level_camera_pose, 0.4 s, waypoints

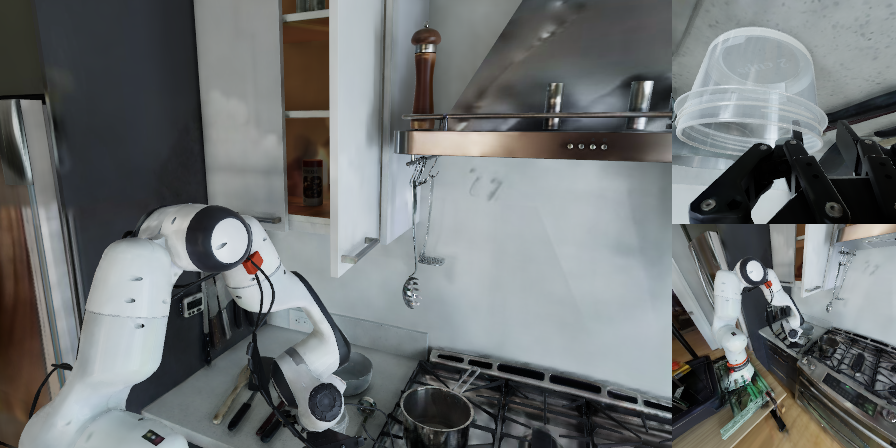R -76 756 976, -16 68 72, -97 5 -26, 35. Camera 823, 0 23 97, 100 0 0
R481689494484568572403505474035

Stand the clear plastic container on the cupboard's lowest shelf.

R481689494484567572404505474035
